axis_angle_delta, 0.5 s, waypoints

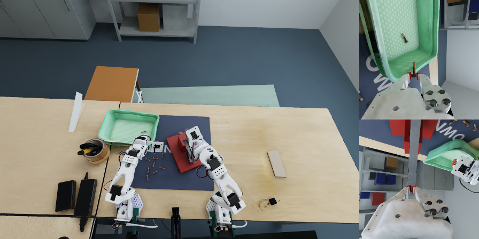R 202 -50 200, 73 44 -53, -53 85 -2, 0. L 268 136 105, 77 -16 -62, 60 -12 79, 9. Camera -103 -3 871, 52 -1 -85, 2 -100 2

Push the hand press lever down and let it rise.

right rotation: -0.54 0.84 -0.06 0.1
left position: 5.2 7.4 -2.4; rotation: 0.13 0.58 0.80 17.3; gripper: 0.0
